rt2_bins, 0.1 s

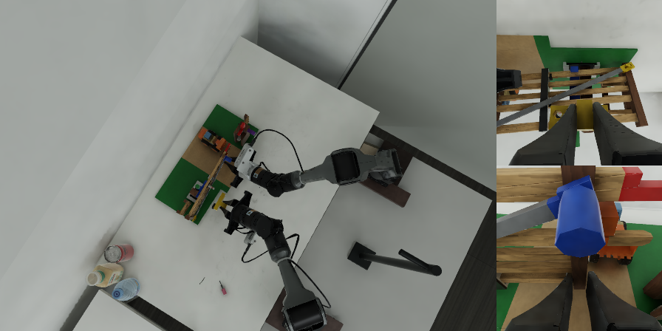R 474 -49 48, 88 -1 -48, 1 -100 3, 12. L 398 93 127, 69 3 -72, -3 100 2, 14. Camera 291 131 1440, 8 -14 -99, -86 -50 0

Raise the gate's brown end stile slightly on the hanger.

0 128 128 128 128 128 128 229 130 127 128 128 128 129 255
